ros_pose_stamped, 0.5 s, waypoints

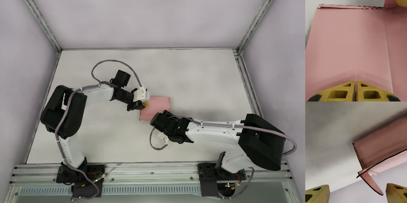R 241 -101 66, 71 -5 -70, 38 86 33, 54. L 311 24 56, -4 -76 -65, -100 4 2, 0. Camera -112 -5 852, 49 -1 -87, -2 -100 0
right_pose: {position: {x: 0.2409, y: -0.1009, z: 0.0664}, orientation: {x: 0.249, y: 0.889, z: 0.078, w: 0.377}}
right_gripper: {position: 0.0544}
left_pose: {position: {x: 0.3114, y: 0.0244, z: 0.0563}, orientation: {x: 0.631, y: -0.653, z: 0.285, w: 0.307}}
left_gripper: {position: 0.0000}

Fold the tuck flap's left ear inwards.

right_pose: {position: {x: 0.2429, y: -0.1045, z: 0.0668}, orientation: {x: 0.362, y: 0.832, z: 0.141, w: 0.396}}
right_gripper: {position: 0.0451}
